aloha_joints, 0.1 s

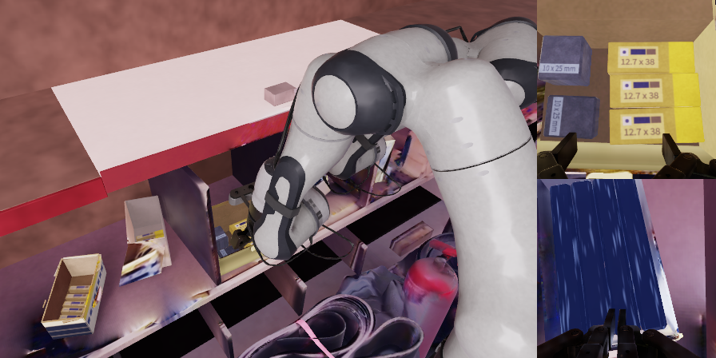R joints 37 53 -16 -102 30 172 -2, 682 -30 56, 36 2 -93, 4 -100 0, 7. L joints 5 39 -4 -132 -8 187 16, 576 278 54, 31 -2 -95, -9 -100 -1, 88. Camera -31 690 875, 62 -47 -63, -61 -80 0
[0.093, 0.674, -0.065, -2.298, -0.138, 3.272, 0.279, 1.00, 0.642, 0.928, -0.281, -1.782, 0.517, 2.994, -0.033, 0.08]

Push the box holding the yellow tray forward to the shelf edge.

[0.099, 0.607, -0.071, -2.378, -0.161, 3.247, 0.255, 1.00, 0.642, 0.928, -0.281, -1.782, 0.517, 2.994, -0.032, 0.09]
